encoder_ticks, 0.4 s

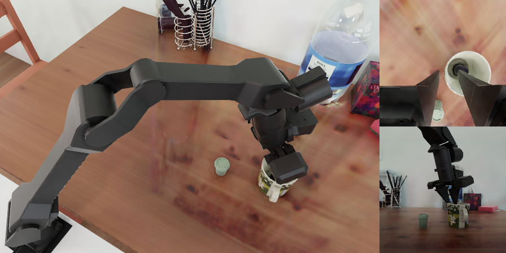R joints -44 130 113 -54 2 3, 370 -360 83, 20 -24 -95, -74 -68 1, 32. Camera -17 -358 616, 54 30 -79, 48 -88 0
1551,3528,3331,1429,2067,2087,32

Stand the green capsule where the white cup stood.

1551,3530,3404,1356,2066,2086,51
